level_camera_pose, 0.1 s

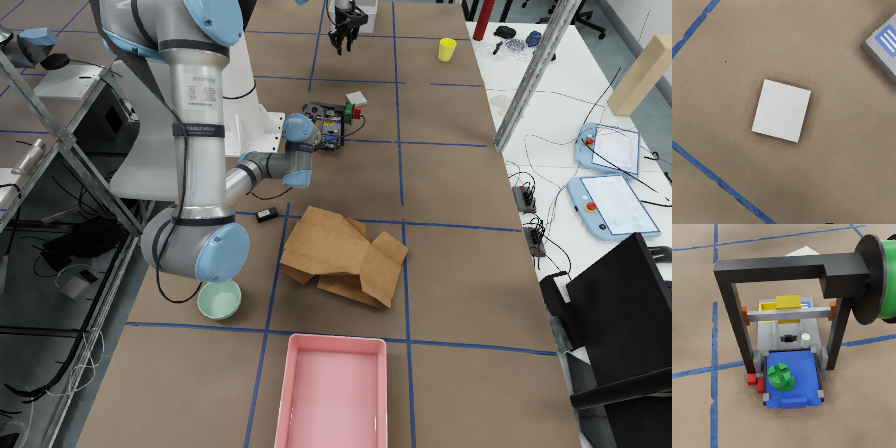R -57 880 935, 16 79 60, 96 2 -29, 47. L 32 815 1430, 0 100 0, -81 0 -58, 45. Camera 1010, 0 82 57, 100 0 0
R486720484516579560596502471047 L508704607500600500419500442045

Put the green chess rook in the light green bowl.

R484723494514577563598500478046
